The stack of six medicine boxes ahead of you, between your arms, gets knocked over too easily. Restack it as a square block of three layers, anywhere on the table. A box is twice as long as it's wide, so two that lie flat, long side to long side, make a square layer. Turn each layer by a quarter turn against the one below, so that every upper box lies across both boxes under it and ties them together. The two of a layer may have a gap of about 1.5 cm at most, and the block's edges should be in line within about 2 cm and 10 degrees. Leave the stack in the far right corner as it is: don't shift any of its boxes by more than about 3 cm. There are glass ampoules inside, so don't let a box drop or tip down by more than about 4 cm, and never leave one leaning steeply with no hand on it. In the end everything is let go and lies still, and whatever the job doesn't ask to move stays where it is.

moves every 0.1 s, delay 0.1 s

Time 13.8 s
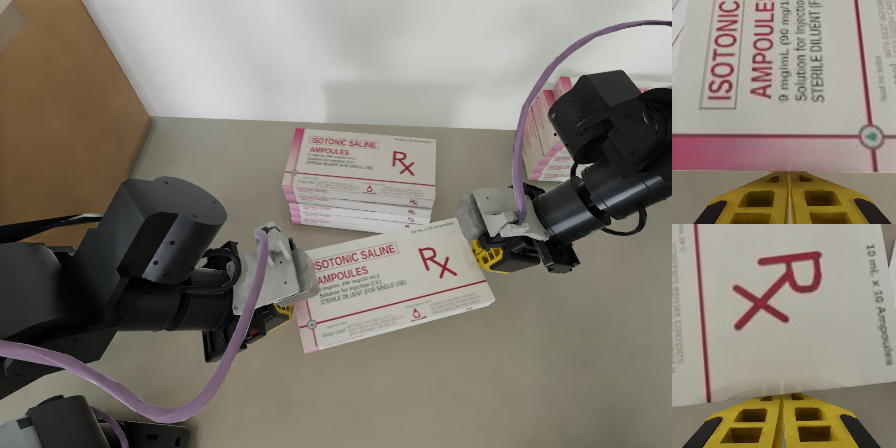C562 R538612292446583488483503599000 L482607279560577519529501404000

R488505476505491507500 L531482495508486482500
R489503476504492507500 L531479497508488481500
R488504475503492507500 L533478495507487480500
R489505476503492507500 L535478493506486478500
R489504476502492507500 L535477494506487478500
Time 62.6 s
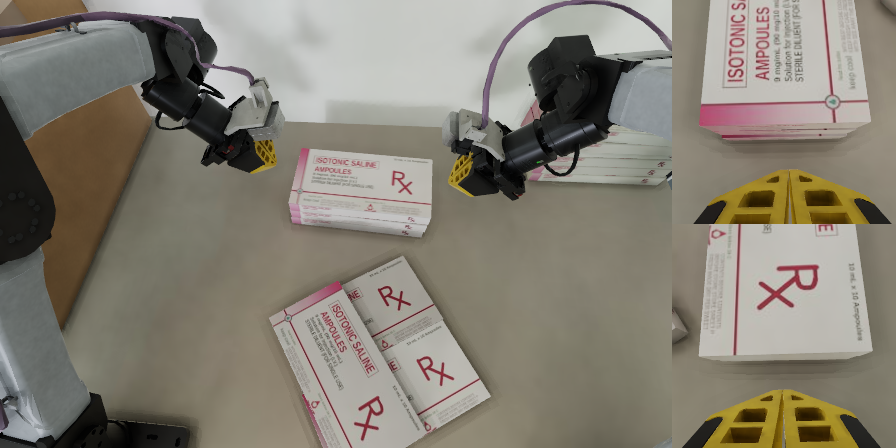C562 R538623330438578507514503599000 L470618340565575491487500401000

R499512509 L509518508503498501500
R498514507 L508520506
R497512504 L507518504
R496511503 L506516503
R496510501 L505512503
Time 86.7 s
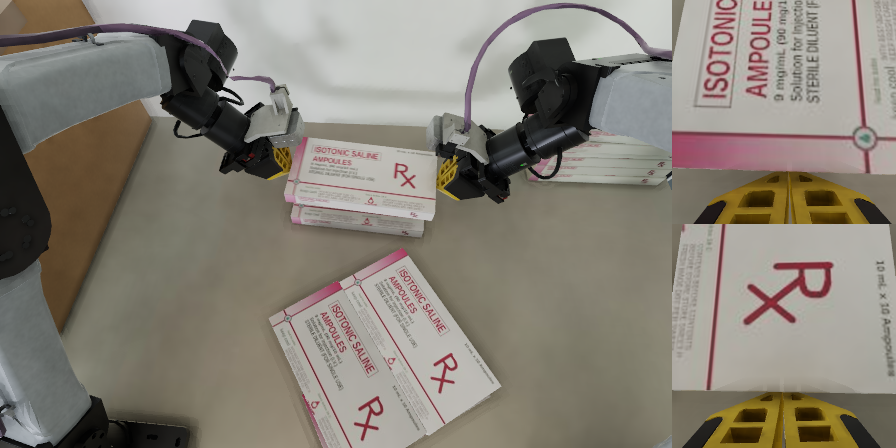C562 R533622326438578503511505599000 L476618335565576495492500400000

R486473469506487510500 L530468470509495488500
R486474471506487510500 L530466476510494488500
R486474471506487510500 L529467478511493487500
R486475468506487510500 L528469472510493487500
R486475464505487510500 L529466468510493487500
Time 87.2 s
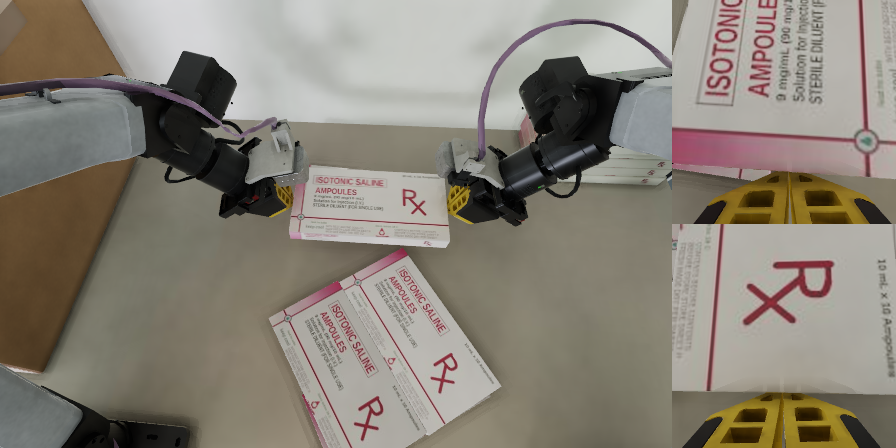C562 R535623315439579497502506600000 L478618319563577502504500400000

R486475464505487509500 L529465471511492487500
R486476465504487509500 L529465474511492486500
R486478463503487509500 L529464475512490486500
R485479461503487508500 L530463476512489485500
R485480460502487508500 L530462478512489484500
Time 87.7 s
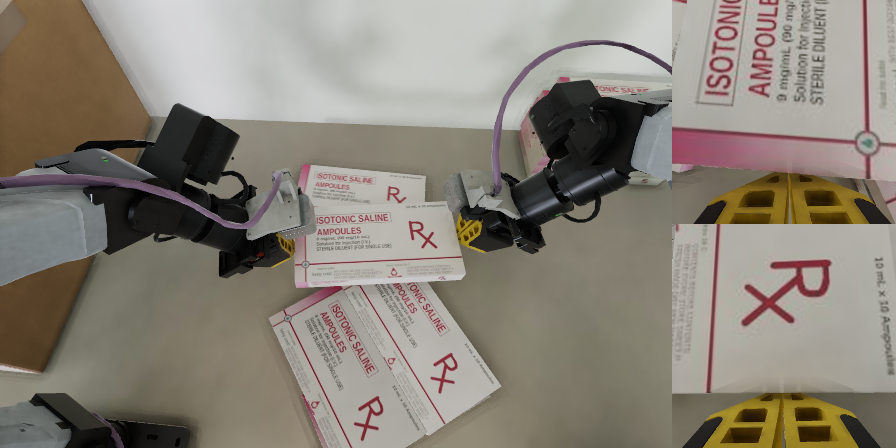C562 R537622303440579491493506600000 L480617301560579510517500401000

R486481460502487507500 L530462480511487483500
R488482460501488507500 L530462481511485483500
R490484460500488506500 L530462482511484482500
R491484459500488506500 L531460482510483481500
R491484459499489506500 L531459483510482480500
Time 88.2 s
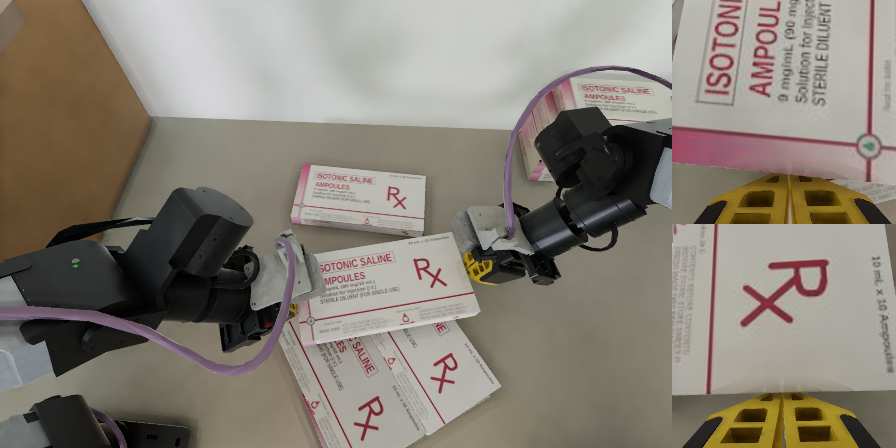C562 R538621290442580485482506598000 L481618280554582519531501405000

R491485457499489506500 L531459482509480479500
R490485466498491506500 L529459495508483479500
R490485466497491506500 L530459495507483478500
R491486465497491506500 L533459491507483477500
R492487458497491505500 L535459480506484476500
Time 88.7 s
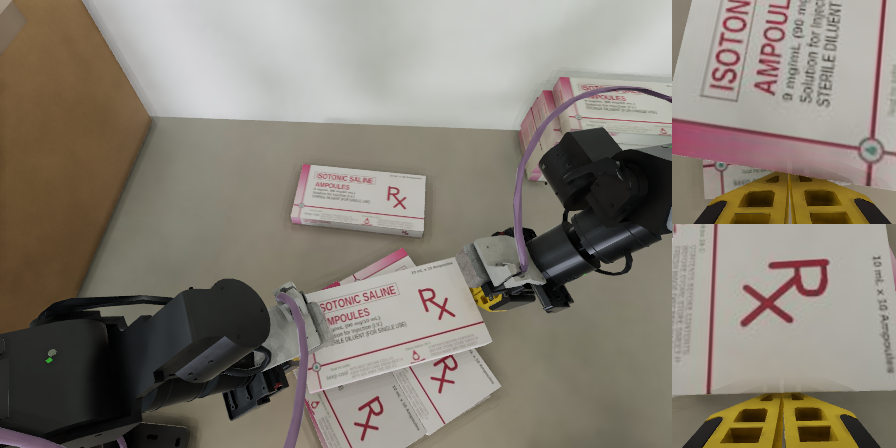C562 R538621282443580482475505597000 L483618268550582526542503409000

R492486462496492505500 L534458487506486475500
R492487467497492505500 L536459489505486475500
R492489470498492505500 L540460487504487475500
R493491467498492505500 L543461482504488476500
R492500473499493506500 L545469483503491475500
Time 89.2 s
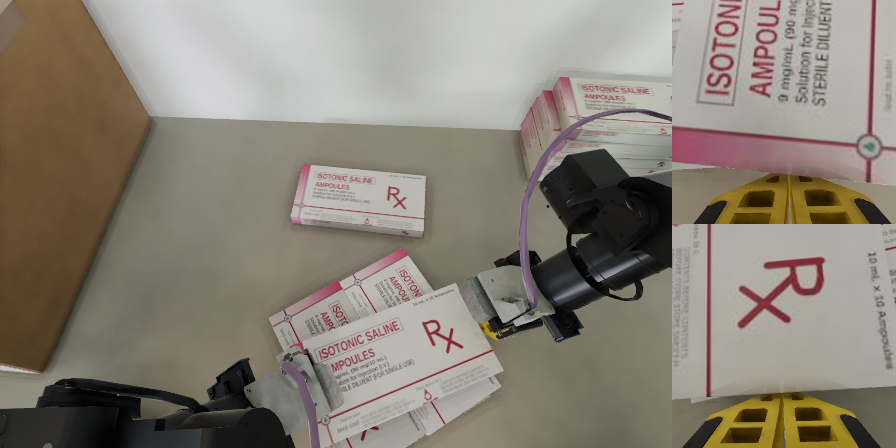C562 R539622273446581478468505595000 L485619252549583528545504411000

R491508481501494507500 L547475488503492473500
R490515485499496506500 L545479497503493473500
R490517487497496506500 L542483505504493474500
R493513491497497504500 L532485509504494479500
R498509492498497501500 L525486509504495483500
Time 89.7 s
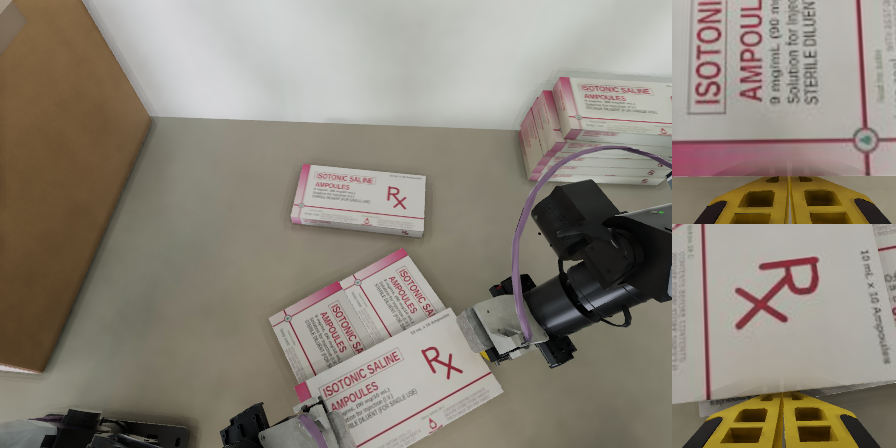C562 R539629269447582477465504594000 L487626245548584527544503410000

R498501493499497501500 L524481509504495484500
R503500496500498500500 L516484507504496487500
R506500498501498498500 L510488506503496491500
R509501500501498497500 L504492506503496493500
R509501499501499496500 L504491507503496494500
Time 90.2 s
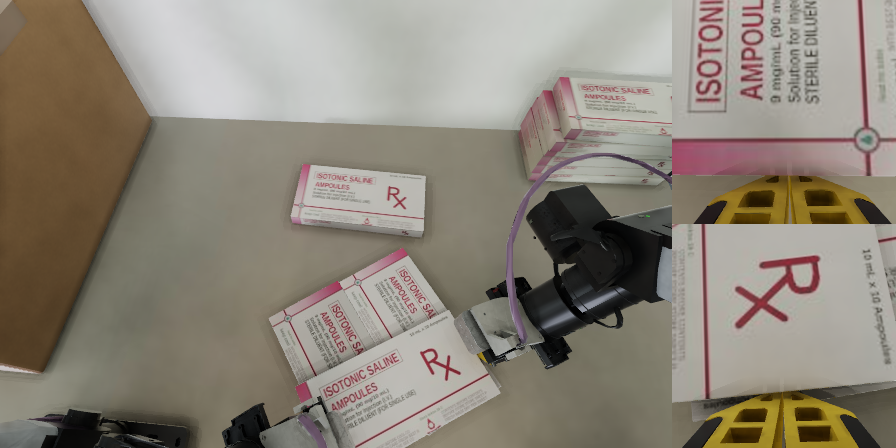C562 R539631269447582476465504593000 L487628245548583527545503411000

R511498500501498496500 L500490506503497494500
R513495501500498497500 L497488504503497495500
R514493502500498497500 L494488504503497495500
R512492502500498497500 L494491505503497497500
R509494503501498497500 L495495503503498498500
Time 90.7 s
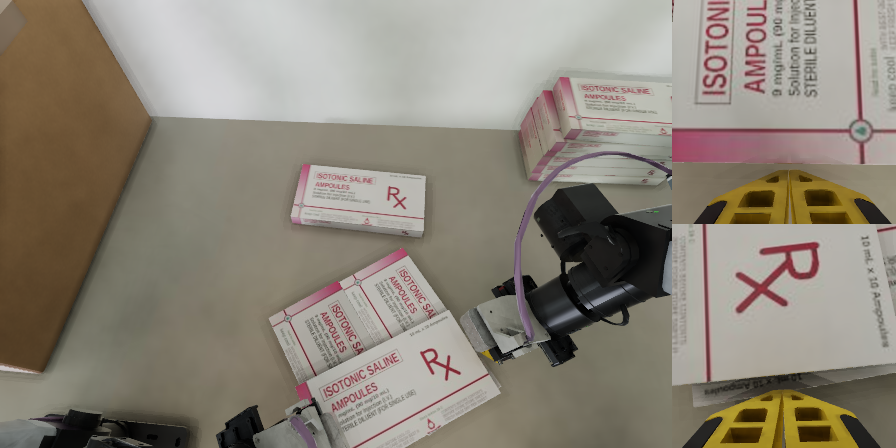C562 R541630270447582477465504594000 L486626245550582527546502411000

R507496503501499497500 L496497501502499498500
R507497504502500498500 L497497498500500498500
R506497506 L498497498
R506497505 L499495499500500497500
R505497504502499498500 L500495500500500497500
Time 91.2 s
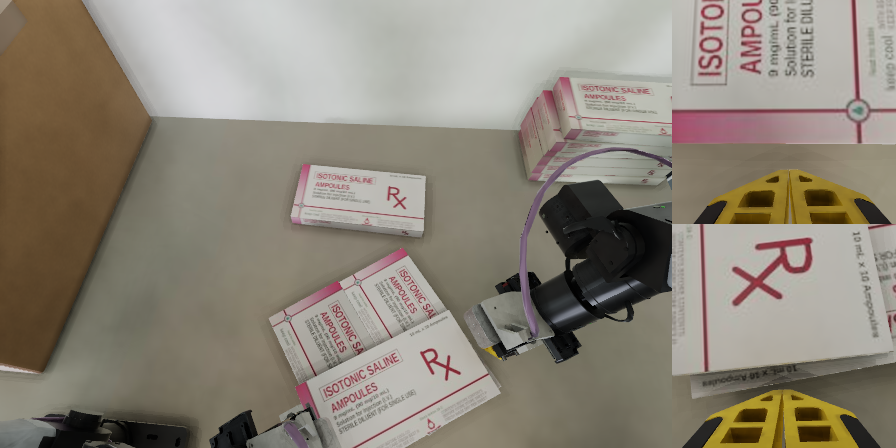C562 R542630270447582477466504594000 L484627243548583527545503411000

R505497505503499498500 L501495503500499497500
R505497505503499498500 L501495503501499497500
R505497504503499498500 L501495503501499496500
R505497504502499498500 L501495503501499496500
R505497504502499498500 L501495504501499496500
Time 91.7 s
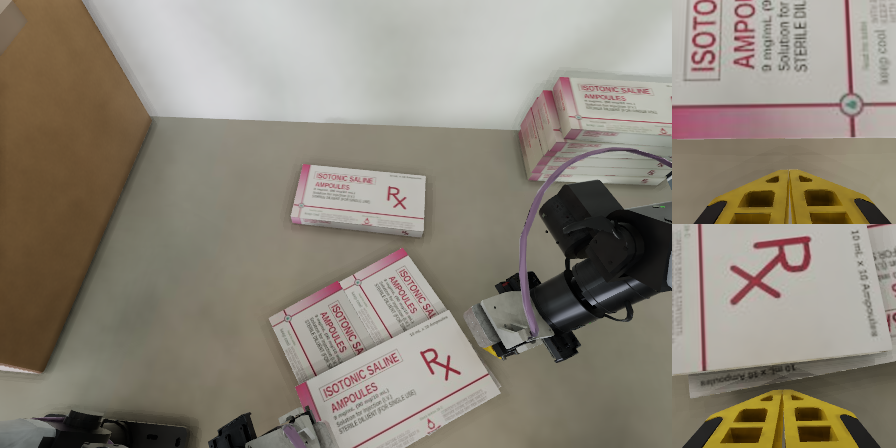C562 R542630271447582478466503594000 L484627243548584526544502410000

R505497503502499498500 L502494503501499496500
R505497503502499498500 L503494503501499496500
R505497503502499498500 L503494503501499496500
R505497503502499498500 L503494503501499496500
R505497503502499498500 L502494503501499496500
R504497503502499498500 L503494503501499496500
R503497502 L502495503501499497500
R502497500 L502496503501499497500
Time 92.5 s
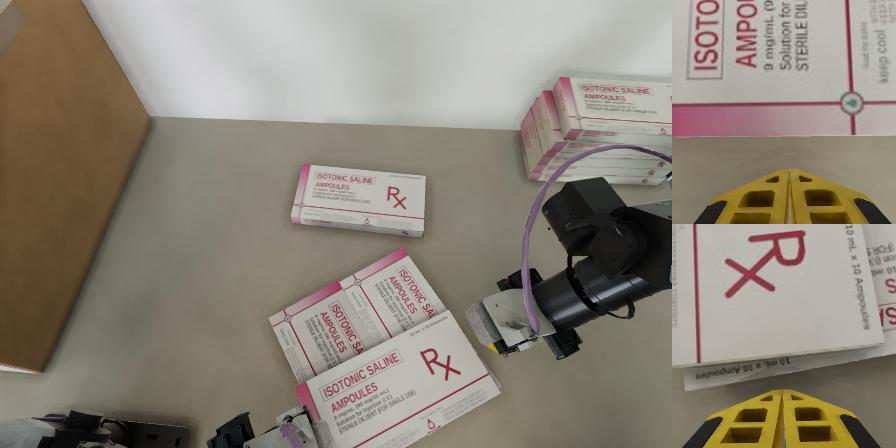C562 R542630272447582479465502594000 L483627243549583526544501410000

R502498498 L502496503501499497500
R502498498 L502496503501499497500
R502498498 L502496503501499497500
R502498498 L502496503501499497500
R501498498 L502496503501499497500
R501498498 L503497502
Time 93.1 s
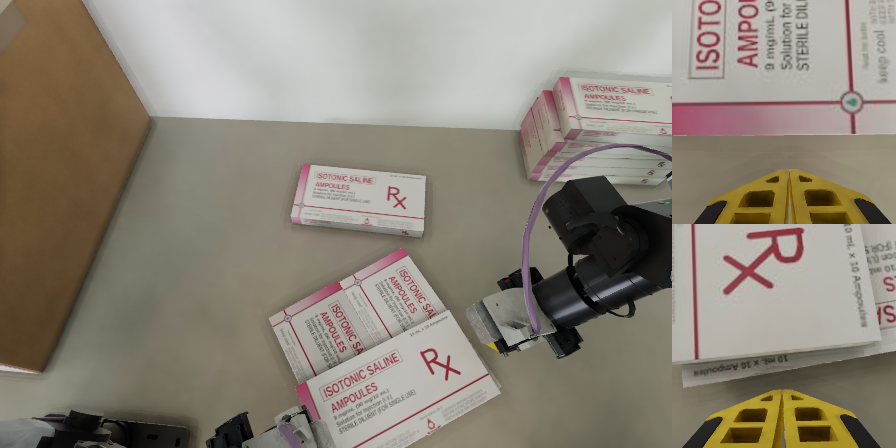C562 R543630272448583479465501594000 L483626243550583525544501410000

R501498498 L502498502
R501498499 L502498502
R501498499 L502498503
R501498499 L502498503
R501498499 L502498502
R501498499 L502498502
R500498500 L502498502
R500498500 L502498502
L502498502
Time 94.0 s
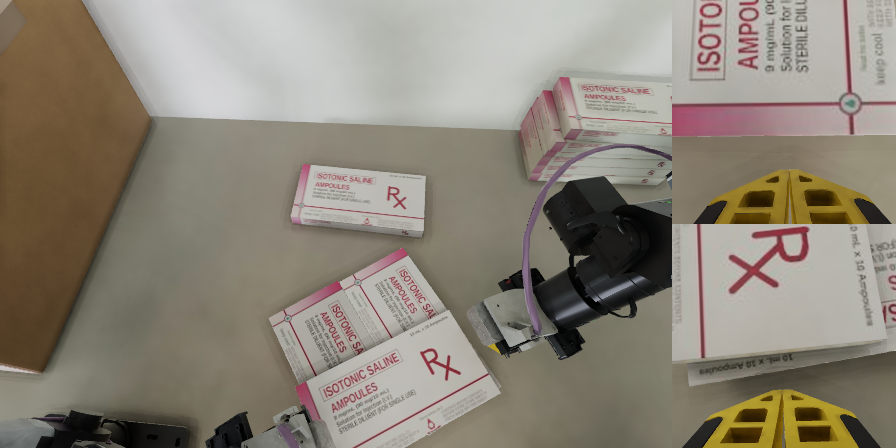C562 R543630272448583478465503594000 L483626243550583525544501410000

L502498502
L502498502
R502486499 L501486502502502500500
R504474497 L499473501503504500500
R504472507499503500500 L500467506502510499500
R504479513497505499500 L501466510501516498500
R502493523497507499500 L498482524502520498500
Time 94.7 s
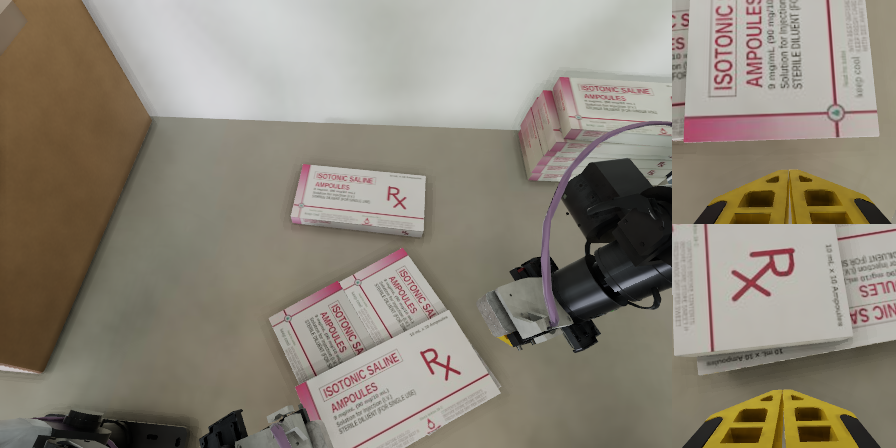C562 R544622274448583482466499594000 L484619244554581524541500409000

R500503530499509499500 L497494530503524497500
R500508529499509499500 L499501525503524497500
R499508529501509499500 L500505522503524498500
R499507530501509499500 L503502522502523497500
R498508531501509499500 L503501529502520496500
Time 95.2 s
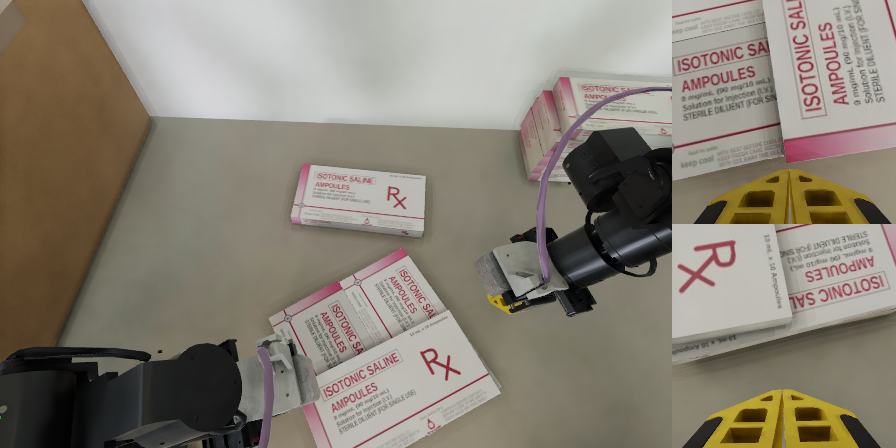C562 R544621284447584486474499596000 L481618260558579519530501405000

R499507525500507499500 L505500519502517495500
R499508524500507499500 L506498518503517495500
R499507524500507500500 L507493522504516494500
R499508527500508500500 L505489535504513493500
R499507524500507500500 L508487530504512492500
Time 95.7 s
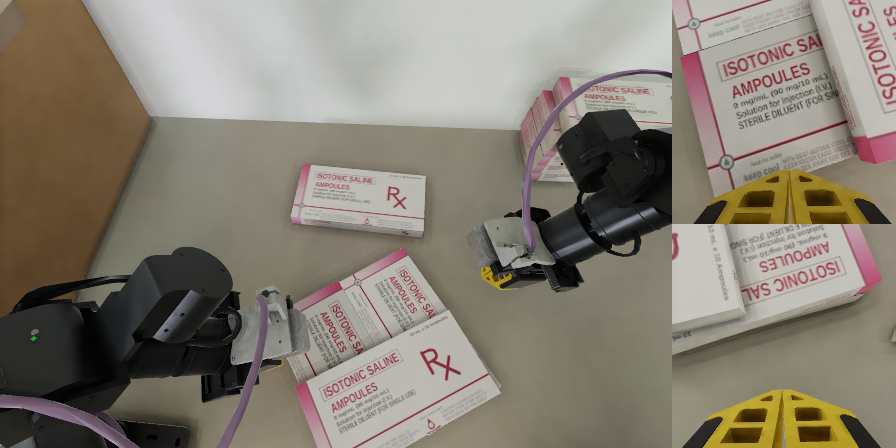C562 R544622292447584490480499598000 L478621272559579514521502402000

R498507524500507500500 L508486530505514492500
R497507526500508499500 L506489532504514493500
R497508529500508499500 L502493539503513494500
R497508524500507499500 L504493529503512494500
R496509524500507500500 L502495527502513494500
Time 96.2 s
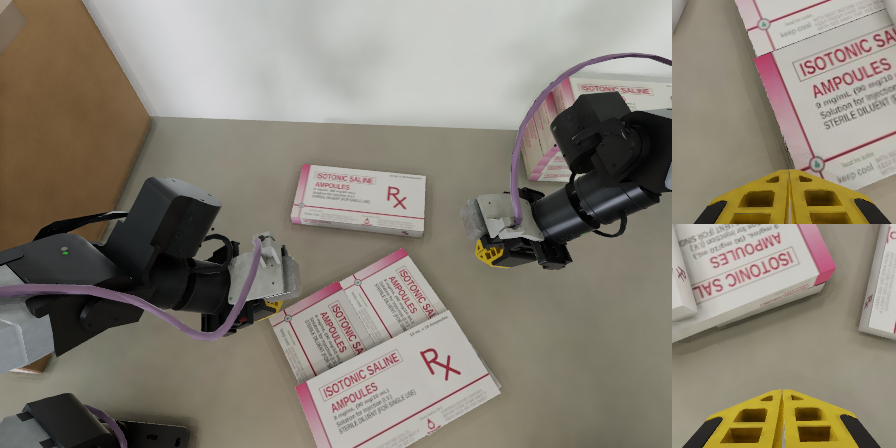C562 R543623300447585494487499599000 L475621287561578512516503401000

R495509526500507500500 L499497528500513495500
R494509528500507500500 L497498532498511496500
R493509530501508500500 L497500533497512496500
R492509530500508499500 L498499531497513495500
R492509529500508499500 L498499530497512495500
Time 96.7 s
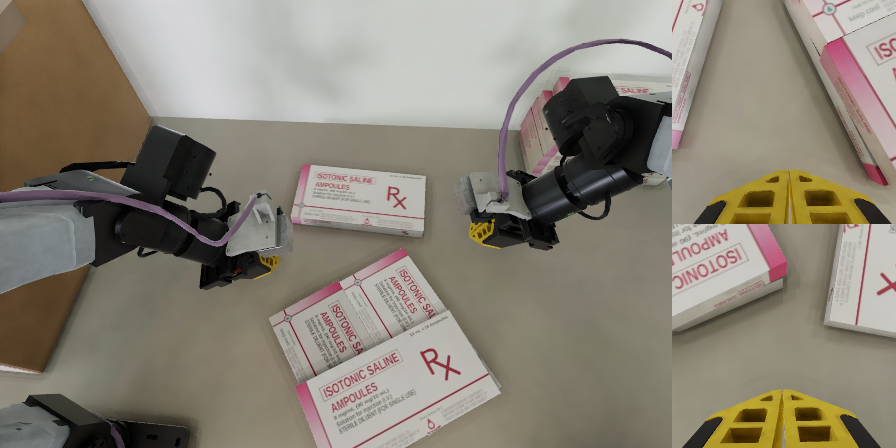C562 R543624308448585498495499600000 L473623302562578507508502400000

R492510530500508499500 L497499531497512495500
R493511529499509499500 L497500531496512495500
R495512527499508500500 L498501527495511496500
R495512528499509500500 L497502527495511496500
R494513528499509499500 L497501527495511496500
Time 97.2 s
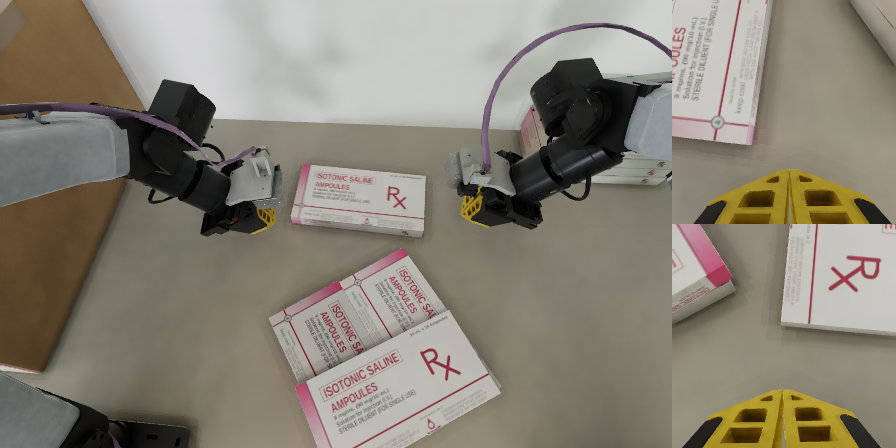C562 R542625317449586502504500600000 L470625319562578501499502400000

R494512528499508499500 L498501527494511495500
R494513526499507499500 L499503525495509495500
R493514522499506500500 L501504519495508495500
R493515519499505500500 L502504514495507496500
R493514517500505500500 L502503512495505496500
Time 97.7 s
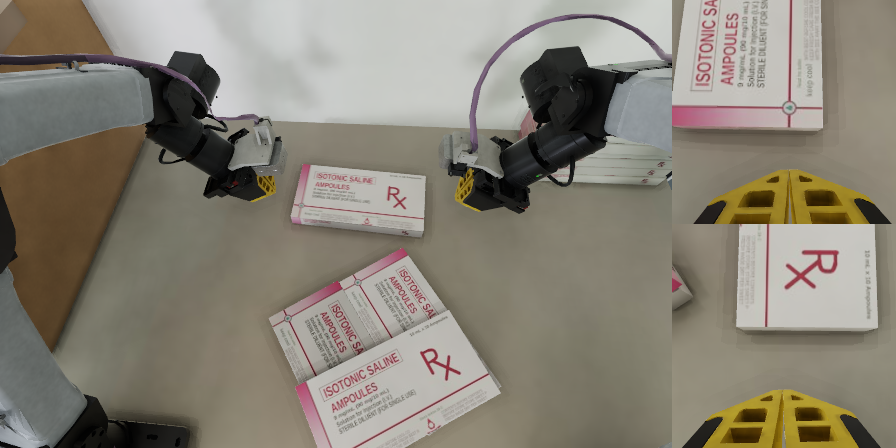C562 R541627325450587505512501599000 L468627334561579496490503401000

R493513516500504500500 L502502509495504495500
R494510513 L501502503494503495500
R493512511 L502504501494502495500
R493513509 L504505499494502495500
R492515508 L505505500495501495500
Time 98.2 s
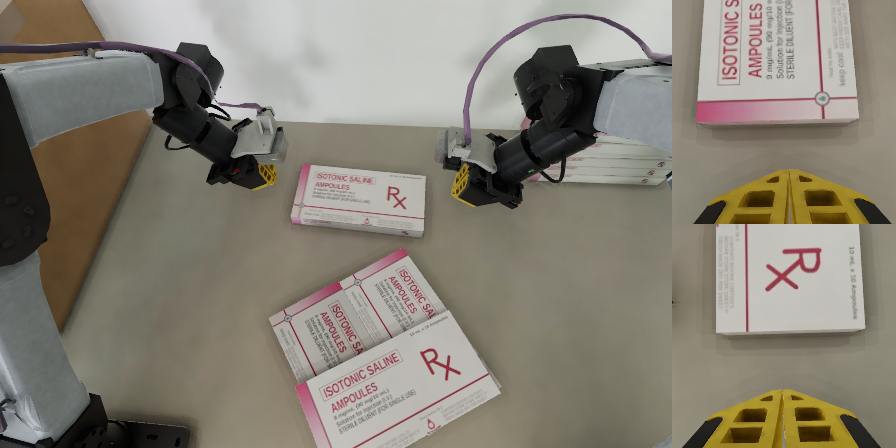C562 R540629328451587505515502599000 L468628339561579494486503401000

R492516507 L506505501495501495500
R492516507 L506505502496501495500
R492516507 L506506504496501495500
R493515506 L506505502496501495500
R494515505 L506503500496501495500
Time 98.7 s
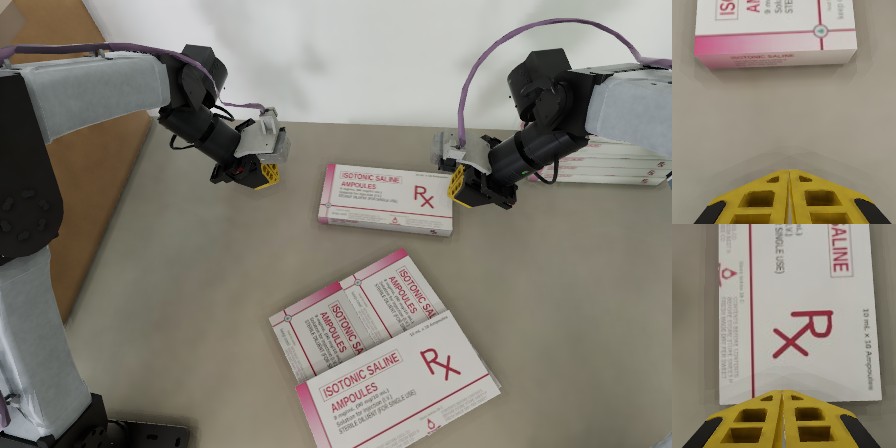C562 R539631329451587506515502599000 L468630341561579493486502401000

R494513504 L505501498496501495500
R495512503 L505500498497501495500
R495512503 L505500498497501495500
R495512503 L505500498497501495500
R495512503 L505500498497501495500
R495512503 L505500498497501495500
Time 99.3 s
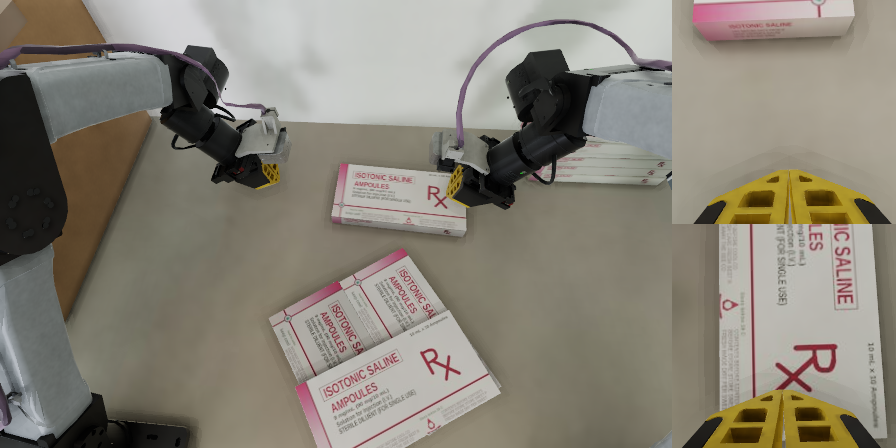C562 R539631329451587506515502599000 L469631341561579493486502401000

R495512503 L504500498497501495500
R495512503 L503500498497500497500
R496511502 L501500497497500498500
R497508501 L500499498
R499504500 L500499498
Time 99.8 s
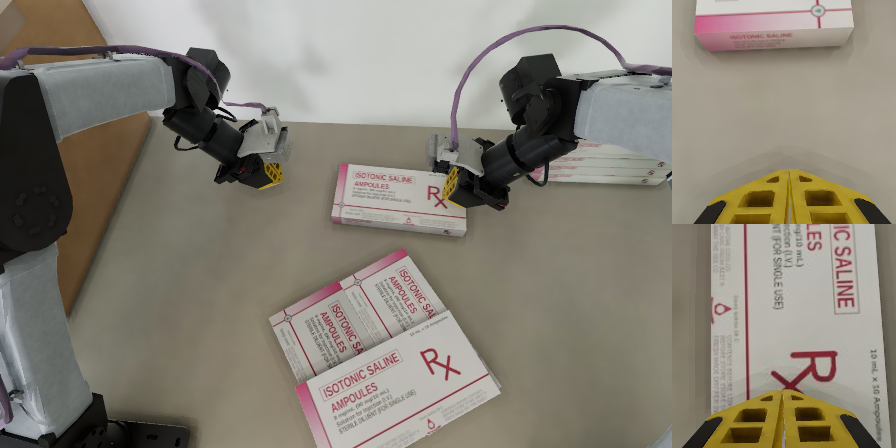C562 R538633330451587506516502599000 L470631341564576492486501401000

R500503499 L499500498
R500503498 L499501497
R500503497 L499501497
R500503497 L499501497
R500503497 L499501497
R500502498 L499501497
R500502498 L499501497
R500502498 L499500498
